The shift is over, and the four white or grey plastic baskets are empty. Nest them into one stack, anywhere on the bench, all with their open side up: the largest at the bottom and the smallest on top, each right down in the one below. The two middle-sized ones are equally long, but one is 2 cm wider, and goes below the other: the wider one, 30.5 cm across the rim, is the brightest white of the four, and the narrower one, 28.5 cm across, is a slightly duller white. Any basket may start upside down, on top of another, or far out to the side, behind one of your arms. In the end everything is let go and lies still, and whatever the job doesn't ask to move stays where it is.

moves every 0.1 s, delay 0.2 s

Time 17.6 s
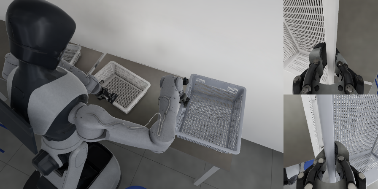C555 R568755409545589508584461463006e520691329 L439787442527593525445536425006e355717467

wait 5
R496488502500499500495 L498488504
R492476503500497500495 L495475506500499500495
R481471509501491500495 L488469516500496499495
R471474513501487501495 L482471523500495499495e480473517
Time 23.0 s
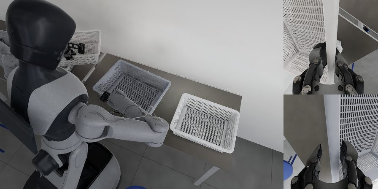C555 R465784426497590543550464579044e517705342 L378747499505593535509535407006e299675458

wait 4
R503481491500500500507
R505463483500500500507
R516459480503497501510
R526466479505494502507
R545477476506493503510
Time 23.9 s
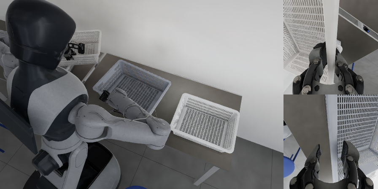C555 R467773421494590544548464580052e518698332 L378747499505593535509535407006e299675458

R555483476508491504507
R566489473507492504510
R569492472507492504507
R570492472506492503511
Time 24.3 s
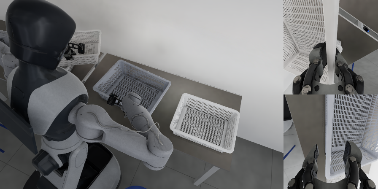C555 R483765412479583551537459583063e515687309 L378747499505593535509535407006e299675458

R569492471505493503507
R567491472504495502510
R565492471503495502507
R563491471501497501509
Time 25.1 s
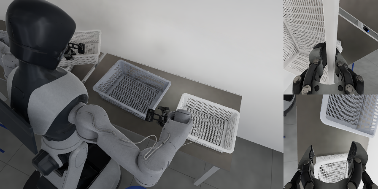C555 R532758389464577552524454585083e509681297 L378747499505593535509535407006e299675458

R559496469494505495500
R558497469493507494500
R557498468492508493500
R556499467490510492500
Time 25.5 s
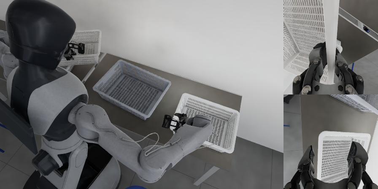C555 R553756377471583548526459587083e511682300 L378747499505593535509535407006e299675458

R556500467489511491500
R556501467489511490500
R555502467489511490500
R532501482494507494500e506509513
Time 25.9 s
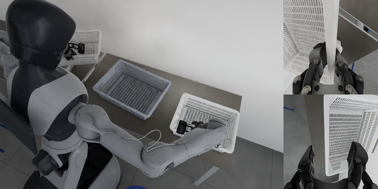C555 R579756361490593536535470589083e513683305 L378747499505593535509535407006e299675458

R510500497499502499500e502508505
R498504501
R499504499
R499502500
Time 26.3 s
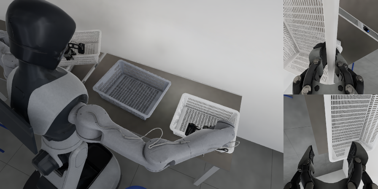C555 R587756357497595532539472588083e515685309 L378747499505593535509535407006e299675458

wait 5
R501506500499501499500
R501511501499501498500
R500522504498501497484
R500531504497501496484
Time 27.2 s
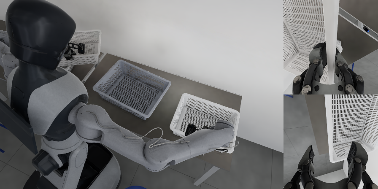C555 R588759357498595531539472588083e515686309 L378747499505593535509535407006e299675458

R498538506497500497479
R498540507498500497488
R499537508499501499492
R499532506
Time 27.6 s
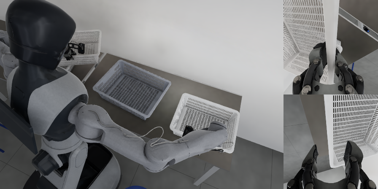C555 R589770359504596529539472588062e515688310 L378747499505593535509535407006e299675458

R500526506
R499522505
R499512503499500500460
R499504501499500500460
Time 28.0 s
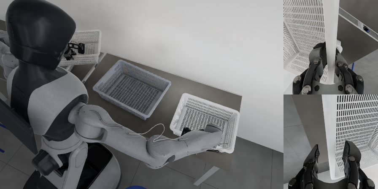C555 R589782362505596528539472588057e516693315 L378747499505593535509535407006e299675458

R500500500500500500460
R500500500500500500474
R500500499500500500487
R500500499500500500488
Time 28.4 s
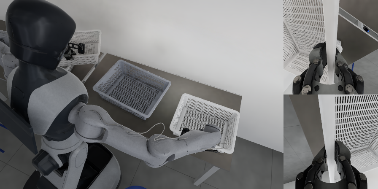C555 R588784362505596527539473588013e517694316 L378747499505593535509535407006e299675458

R500500499500500500488
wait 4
R499485501503501498490
R498469503506502497490
R494455506508505496490
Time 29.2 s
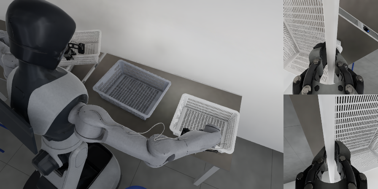C555 R588782363506596529539472588013e515692313 L378747499505593535509535407006e299675458

R489450509510507494490
R480449514510507494490
R474450516508508495490
R467455522507506495490
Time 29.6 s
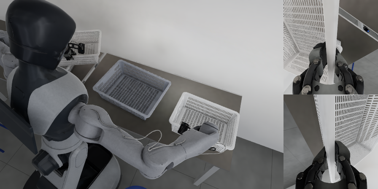C555 R583764367515590540545458579011e511682301 L378747499505593535509535407006e299675458

R464458527506504495490
R459467530504503497490
R457472532503502498490
R453479534e495489496
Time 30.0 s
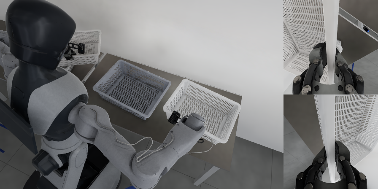C555 R569749376524586544549450571011e504673292 L378747499505593535509535407006e299675458

R452483535e500491501
R450491534499499500490
R448495534498499501490
R446496537499497502490
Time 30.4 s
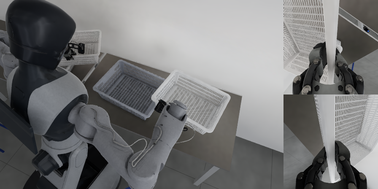C555 R553744387525586544550449570011e503671291 L378747499505593535509535407006e299675458

R446496537499497502490
R447496536499497502490
R446496537499496502490
R445497536499496503490
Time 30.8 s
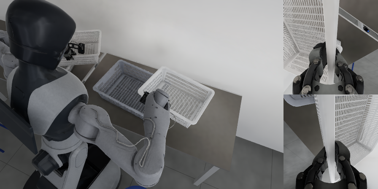C555 R530744400522589540552455573011e509678298 L378747499505593535509535407006e299675458

R443497536499496503490
R443498534498496503490
R440499533498495503490e513539557
R439499532498495503490e510529561
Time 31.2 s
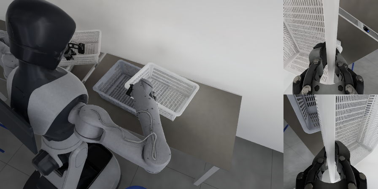C555 R510744411519591536551460576010e516690314 L378747499505593535509535407006e299675458

R438499532498495504490
R440499530498496503490
R444498529498496501490
R444497528498496501490
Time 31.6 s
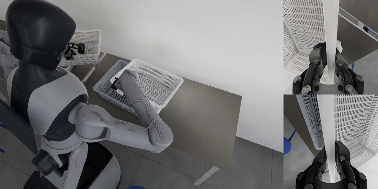C555 R486745422513594532551466579011e519695337 L378747499505593535509535407006e299675458

R444497528498496501490e491474570
R466497518499497500490
R489496509
R500497503
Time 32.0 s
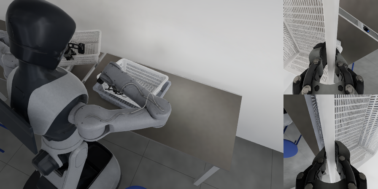C555 R466745431509595529549470582010e519688358 L378747499505593535509535407006e299675458

R500498502
R500498502
R500498502
hold
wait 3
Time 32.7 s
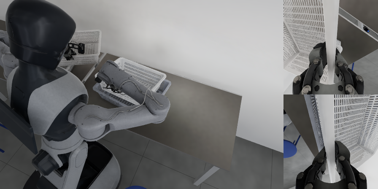C555 R466745431510595530549469582010e518687361 L378747499505593535509535407006e299675458

R501506500
R501513500502500501491
R501527499503500502491
R501537497503500502491e503501489
R500541495502500501491e502500493
R503538495
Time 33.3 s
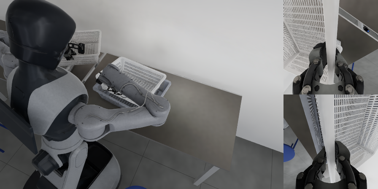C555 R466753433508593535550466580010e518689359 L378747499505593535509535407006e299675458

R500534496
R499532495
R498526496
R498523496
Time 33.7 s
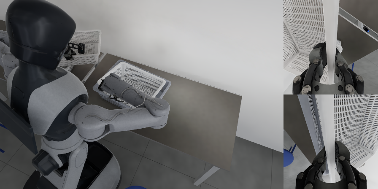C555 R467765432509593536549464580010e518691358 L378747499505593535509535407006e299675458

R497519497
R497517497e499502502
R498512496499499501514e500499501
R500506497499499501505
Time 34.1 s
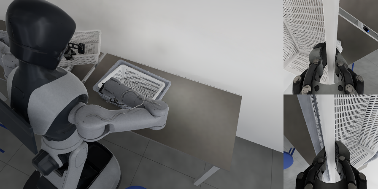C555 R467773432509593536549465579010e517694358 L378747499505593535509535407006e299675458

R500502498
R500501498
R500501498
R500501498
